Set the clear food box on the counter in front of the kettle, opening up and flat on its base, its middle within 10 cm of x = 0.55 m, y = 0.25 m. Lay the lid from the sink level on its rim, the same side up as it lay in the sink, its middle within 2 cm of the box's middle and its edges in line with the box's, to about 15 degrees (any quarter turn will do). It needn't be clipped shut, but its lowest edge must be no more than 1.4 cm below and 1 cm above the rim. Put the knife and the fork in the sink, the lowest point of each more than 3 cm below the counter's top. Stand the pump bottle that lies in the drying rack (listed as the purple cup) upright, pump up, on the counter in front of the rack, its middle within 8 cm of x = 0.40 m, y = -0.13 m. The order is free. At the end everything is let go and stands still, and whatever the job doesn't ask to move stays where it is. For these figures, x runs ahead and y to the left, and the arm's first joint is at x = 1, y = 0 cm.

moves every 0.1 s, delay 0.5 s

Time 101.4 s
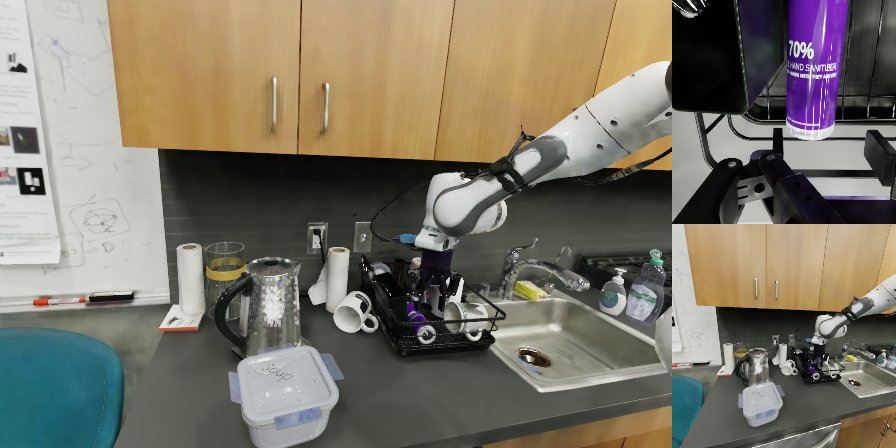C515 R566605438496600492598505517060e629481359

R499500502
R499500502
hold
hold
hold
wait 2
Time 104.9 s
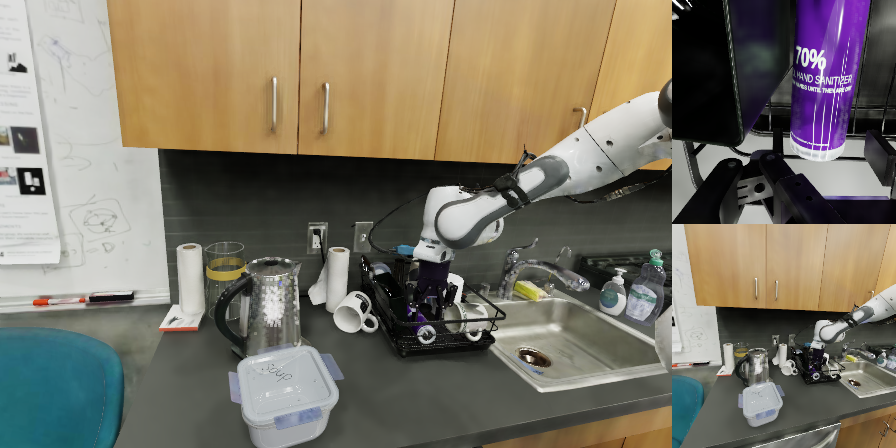C515 R565613438495599489598507519060e635489366

R497513502
R498513502
R498513502502502500500
R497510503502502500500
R497508503502502500500
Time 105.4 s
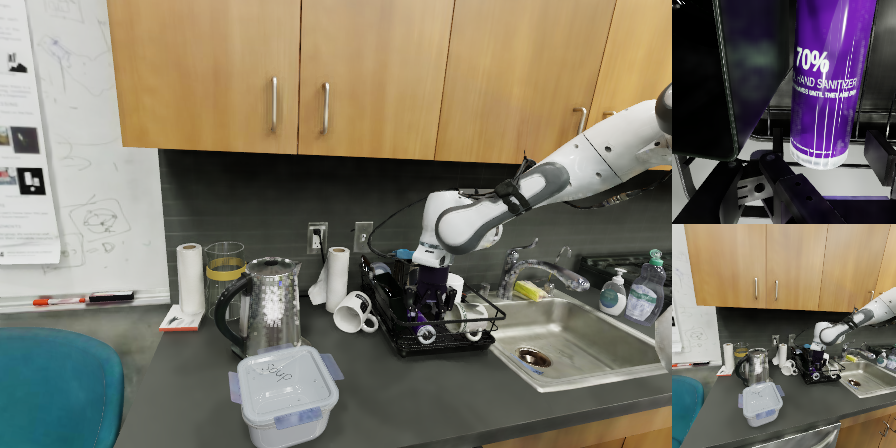C515 R565616438495599489598507519060e637491368

R497507503502502500500
R497506504502502499500
R497506504502502499500
R498506504502502499500
R498506503502502499500
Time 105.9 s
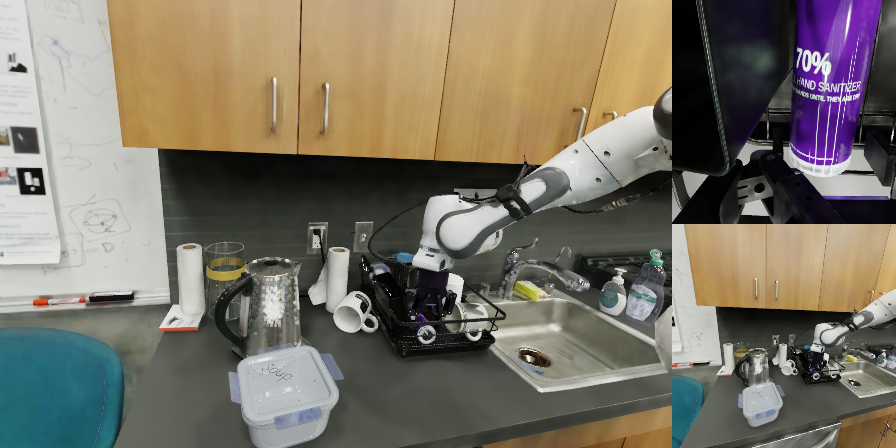C515 R565618437494599488598508519060e638493369

R498506503502502499500
R498506503502502499500
R498506503502502499500
R498506503502502499500
R497505503502502499500
R498503502
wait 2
R501498501
R501499501
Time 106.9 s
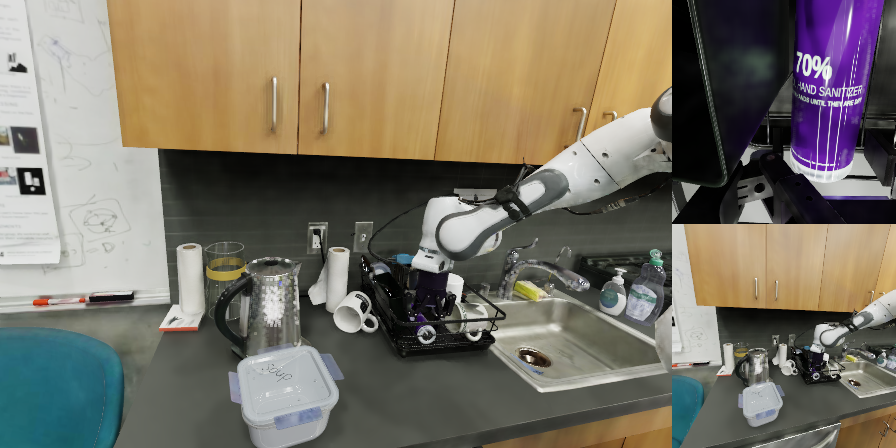C515 R565619438494599489598508517060e637493369

R501499501
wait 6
R501499500
R502498500501500500460
R502498500501500500460
R502498499500500500460
R502498498500500500460
R502498498500500500460
